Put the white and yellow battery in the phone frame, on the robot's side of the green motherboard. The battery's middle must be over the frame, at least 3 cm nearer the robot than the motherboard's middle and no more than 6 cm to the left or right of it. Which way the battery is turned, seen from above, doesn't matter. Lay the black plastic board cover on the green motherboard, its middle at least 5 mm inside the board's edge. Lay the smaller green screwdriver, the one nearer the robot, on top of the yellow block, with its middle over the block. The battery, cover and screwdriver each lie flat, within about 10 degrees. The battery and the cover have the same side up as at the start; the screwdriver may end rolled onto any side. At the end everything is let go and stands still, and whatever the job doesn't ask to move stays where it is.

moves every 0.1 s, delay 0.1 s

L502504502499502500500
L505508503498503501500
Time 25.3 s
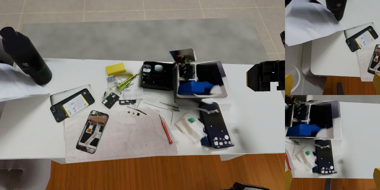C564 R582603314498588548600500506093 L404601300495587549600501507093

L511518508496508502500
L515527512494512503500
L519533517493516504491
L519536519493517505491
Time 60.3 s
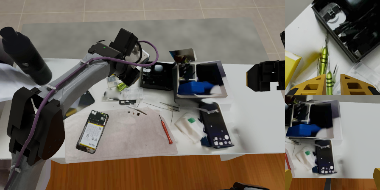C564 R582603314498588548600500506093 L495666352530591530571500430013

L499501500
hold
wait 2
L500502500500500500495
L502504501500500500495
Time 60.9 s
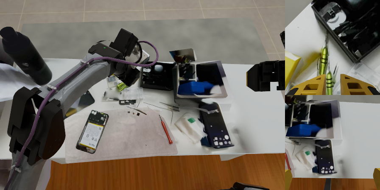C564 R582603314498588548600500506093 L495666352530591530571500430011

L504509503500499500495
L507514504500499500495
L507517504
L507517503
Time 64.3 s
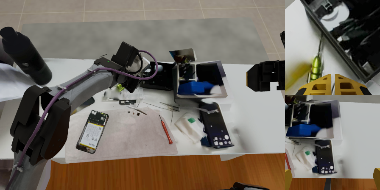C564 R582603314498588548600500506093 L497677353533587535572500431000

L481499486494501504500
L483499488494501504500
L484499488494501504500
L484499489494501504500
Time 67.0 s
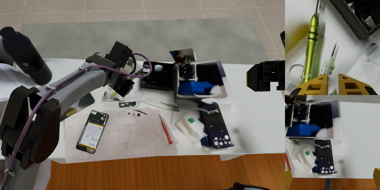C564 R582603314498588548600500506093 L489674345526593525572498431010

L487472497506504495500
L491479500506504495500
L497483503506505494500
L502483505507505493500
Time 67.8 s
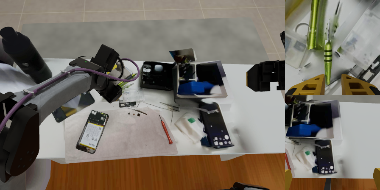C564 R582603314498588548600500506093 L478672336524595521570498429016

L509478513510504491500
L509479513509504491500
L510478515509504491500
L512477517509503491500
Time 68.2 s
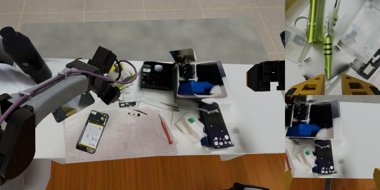C564 R582603314498588548600500506093 L477673335524595521569498428016

L513478517509503491500
L513478516509503491500
L513478516509503491500
L511480515508502493500
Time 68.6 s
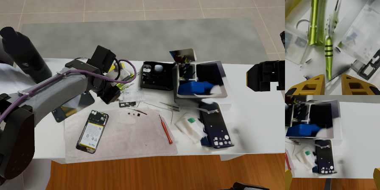C564 R582603314498588548600500506093 L478671336526594522568498427016

L509486512506502495500
L506493508503501497500
L503496505
L502497504
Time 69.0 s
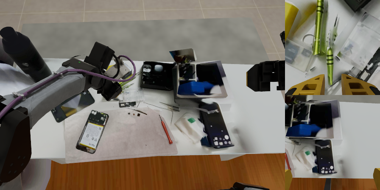C564 R582603314498588548600500506093 L480668339532591527567498426016

L501497504
L501498503
hold
L499502500
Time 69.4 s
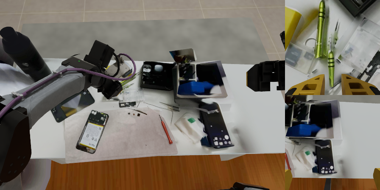C564 R582603314498588548600500506093 L480666340533590528567499426016

L499503499
L499503499
L499503499
L499503499
L499503499
L499503499
L499503499
L498505498
L497508498
L496513497
L495519495500499501500
L494524494
L494525493
L495520497
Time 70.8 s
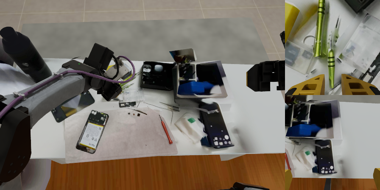C564 R582603314498588548600500506093 L480669339533590528567499426016

L496518498
L496519498
L496521496
L496522496
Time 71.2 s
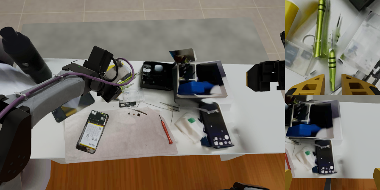C564 R582603314498588548600500506093 L479671339533590530567500426016

L496523495497499502500
L496524494497499502500
L496523494497499502500
L495523493497499502500
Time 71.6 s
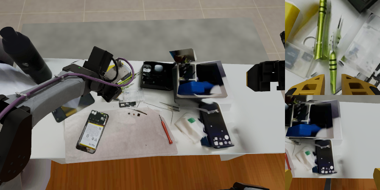C564 R582603314498588548600500506093 L480671340534589531567500426016

L495523493496499502500
L495522493496499502500
L495522493496499502500
L495519493496499502500
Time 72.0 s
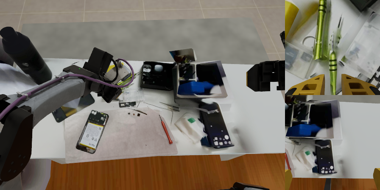C564 R582603314498588548600500506093 L479673340534589530567500426016

L497512496498499502500
L499503500
hold
hold
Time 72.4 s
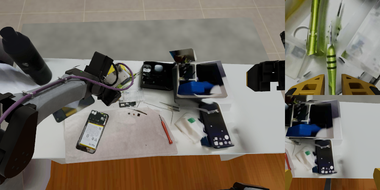C564 R582603314498588548600500506093 L478677338532590528567499426016

hold
hold
L500500499499500500495
L500500499499500500495
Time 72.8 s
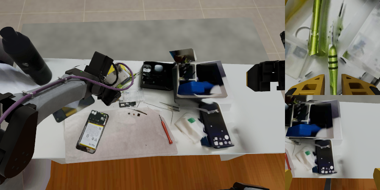C564 R582603314498588548600500506093 L478677338532590529568500426015

L500500499499500500495
L501500499499500500495
L501500499499500500495
L501500499499500500495
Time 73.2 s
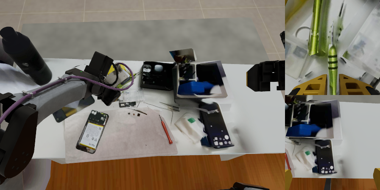C564 R582603314498588548600500506093 L478677338532590529568500427010

L500500499499500500495
L500500499500500500507
L501496499
L500493499
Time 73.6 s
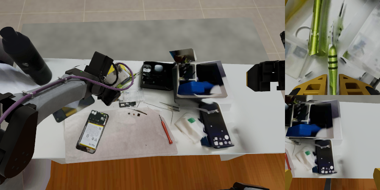C564 R582603314498588548600500506093 L478677338532590529568500427009

L500483499
L500473500
L500461505500501500500
L500452510
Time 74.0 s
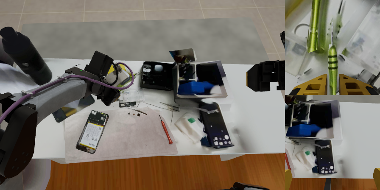C564 R582603314498588548600500506093 L478676338530592526568498427010

L499452521503504498500
L495459526503506498500
L491472533501508499500
L491489533499510500500
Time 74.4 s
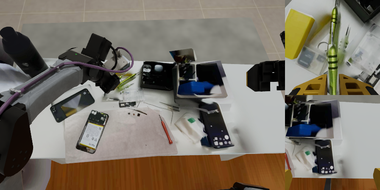C564 R582603314498588548600500506093 L478662346532590530568500427010

L494502521496510501500
L496506512496510501500
L499501510497510500500
L500496513499510499500
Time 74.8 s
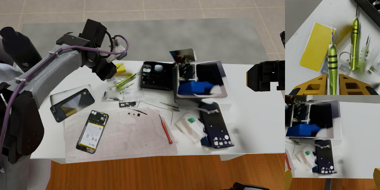C564 R582603314498588548600500506093 L475663356532591527564500424010

L499495514500508498500
L498499509499507499500
L499501506499507499500
L500502505499507499500
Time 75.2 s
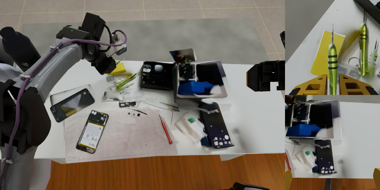C564 R582603314498588548600500506093 L474663361533591526561500421010

L501501505499506498500
L500499504500505498500
L500500502500505498500
L501501501500505498500
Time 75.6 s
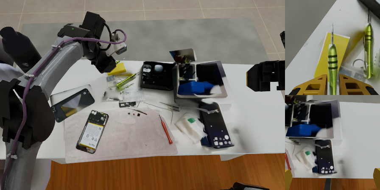C564 R582603314498588548600500506093 L474665363533591524559499420010

L502500501501504498500
L502499501501504498500
L502498501501504498500
L502497501501504498500
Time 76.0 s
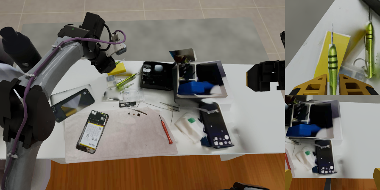C564 R582603314498588548600500506093 L474665363533591523559499419010

L502497501501503498500
L502497501501503498500
L501497502501503498500
L501498502
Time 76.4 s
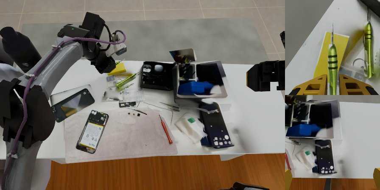C564 R582603314498588548600500506093 L474665363535591523557499418010

L501498502
hold
hold
hold
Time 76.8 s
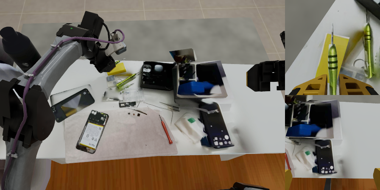C564 R582603314498588548600500506093 L474665363536590523556499417010

hold
L500503499
L500504500
L500508500
L500512501
L500513501
L500515501
L500516501
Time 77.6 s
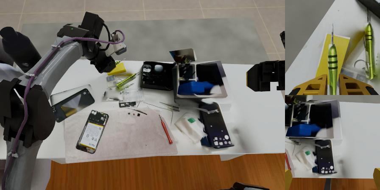C564 R582603314498588548600500506093 L474666363536590523556499417010

L500517501
L500515501
L500514501
L500511501
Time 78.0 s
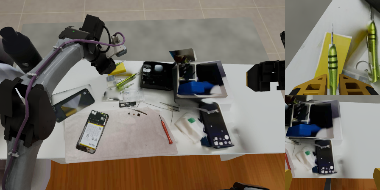C564 R582603314498588548600500506093 L474669363536591522556498417010

L500509501
L500508500
L499508500
L499508500
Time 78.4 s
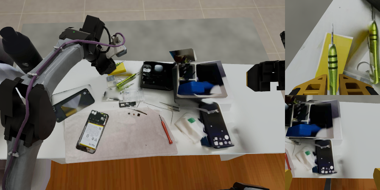C564 R582603314498588548600500506093 L474669364536590523556499417010

L499508499
L499506500
L500503501
hold
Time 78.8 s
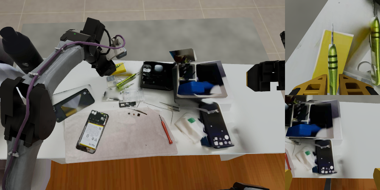C564 R582603314498588548600500506093 L474671363536591522556498417010

hold
hold
hold
L499500499500500500515
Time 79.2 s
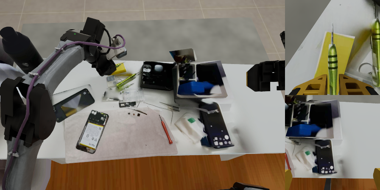C564 R582603314498588548600500506093 L474671364536590523556499417010

L499500499500500500515
L499500499500500500510
hold
L500498500
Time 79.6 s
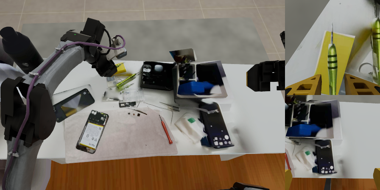C564 R582603314498588548600500506093 L474672364536590523556499417024

L500498500
L499495500
L499492500
L498484499
L498477498
L494464493
L491452489
L484443481
L479431475
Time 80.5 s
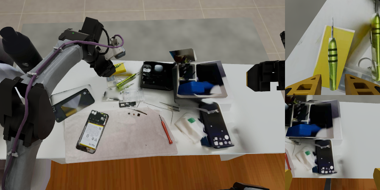C564 R582603314498588548600500506093 L472670362535591521556497417024

L478432471503500499500
L479439471503500499500
L485457475
L490471478
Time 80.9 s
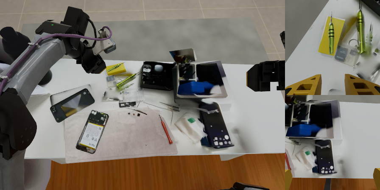C564 R582603314498588548600500506093 L465654356536590524557499418024

L495479485
L498482488
L499480491
L499479492
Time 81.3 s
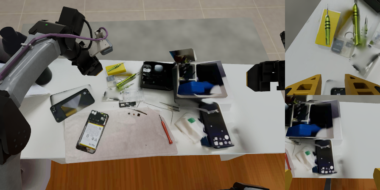C564 R582603314498588548600500506093 L464653353535591522557498418024

L499478493
L499478493
L499480494
L500485496
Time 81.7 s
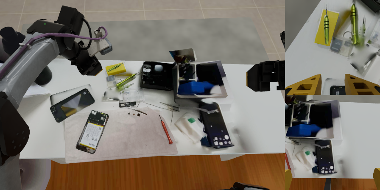C564 R582603314498588548600500506093 L463651352536591523557498418024

L500493498
hold
L500505500
L500504501
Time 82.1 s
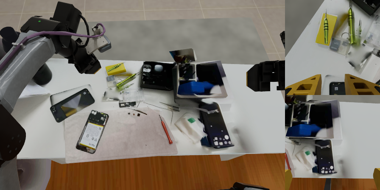C564 R582603314498588548600500506093 L463647351536590524556499417024

L500504501
L500504502
L500504502
L500504502
L500503502
L500503502
L500503501
L500503501
L500503501
L500503501
L501503501
L501503501
L501503501
L501503501
L501503501
L500502501
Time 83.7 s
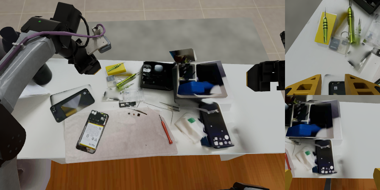C564 R582603314498588548600500506093 L463647351536590523556498417024

hold
hold
hold
hold
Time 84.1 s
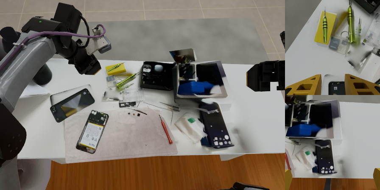C564 R582603314498588548600500506093 L463648351536591523556498417024

done
